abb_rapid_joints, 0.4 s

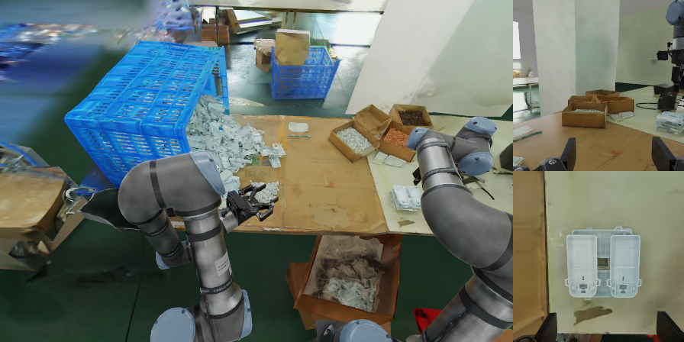R joints -113 -117 -79 -75 90 -24, 562 -632 177, -1 1 -100, 0 -100 -1, 87. L joints -70 -127 -144 91 20 0, 450 4 223, 64 -77 0, -77 -64 0, 71. Camera -61 47 982, 63 1 -78, 5 -100 2
T_ROB_R: MoveAbsJ [-113.0,-116.7,-78.9,-74.9,90.4,-23.6], vmax, fine, tool0;
T_ROB_R: g_MoveTo 87.4;
T_ROB_L: MoveAbsJ [-69.8,-126.8,-144.1,90.5,19.6,-0.2], vmax, fine, tool0;
T_ROB_L: g_MoveTo 70.6;

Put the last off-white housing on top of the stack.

Stop;
